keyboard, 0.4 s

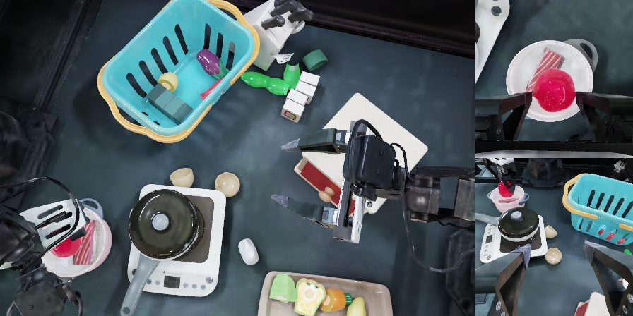R 63 504 128, -90 38 22, 22 -5 97, 62. L -283 624 52, -1 100 0, -89 -1 -46, 51. Camera 706, 0 96 28, 100 0 0

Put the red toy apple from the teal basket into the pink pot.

L> d1 f9 x41
